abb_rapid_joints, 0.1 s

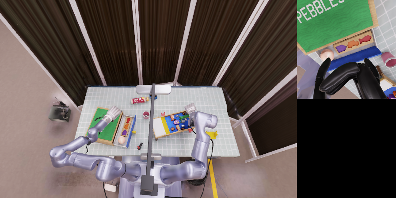R joints 94 -55 -31 -102 -8 30 -35, 452 -310 172, -27 5 -96, 94 23 -25, 20, tips -27 95 106, -49 112 132, -43 80 79, -55 82 65, -70 76 55. L joints -13 -56 -56 -119 1 17 117, 396 281 210, -9 -15 -98, 83 -55 0, 70, tips 32 81 127, 50 137 140, 44 69 83, 55 73 67, 70 70 57. Camera -106 -2 1348, 51 3 -86, 4 -100 -1
T_ROB_R: MoveAbsJ [94.3,-55.5,-31.1,-102.1,-7.5,30.0,-34.9], vmax, fine, tool0;
T_ROB_R: g_MoveTo 19.8;
T_ROB_R: Set_thumb [-27.2,94.6,105.5];
T_ROB_R: Set_index [-48.5,111.8,132.0];
T_ROB_R: Set_middle [-42.5,79.6,79.0];
T_ROB_R: Set_ring [-55.0,81.6,65.1];
T_ROB_R: Set_little [-70.4,76.5,54.6];
T_ROB_L: MoveAbsJ [-13.0,-55.9,-55.7,-118.7,1.0,17.2,117.0], vmax, fine, tool0;
T_ROB_L: g_MoveTo 70.4;
T_ROB_L: Set_thumb [31.8,81.0,126.9];
T_ROB_L: Set_index [50.3,136.7,140.2];
T_ROB_L: Set_middle [44.2,69.3,82.8];
T_ROB_L: Set_ring [55.0,72.7,66.6];
T_ROB_L: Set_little [70.5,70.4,56.9];

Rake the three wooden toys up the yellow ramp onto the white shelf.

T_ROB_R: MoveAbsJ [91.5,-59.1,-30.1,-100.6,-8.3,32.6,-34.4], vmax, fine, tool0;
T_ROB_R: g_MoveTo 0.0;
T_ROB_R: Set_thumb [-27.3,94.5,105.7];
T_ROB_R: Set_index [-48.5,111.7,132.0];
T_ROB_R: Set_little [-70.3,76.5,54.5];
T_ROB_L: g_MoveTo 73.5;
T_ROB_L: Set_thumb [31.6,81.5,126.5];
T_ROB_L: Set_index [50.3,136.4,140.2];
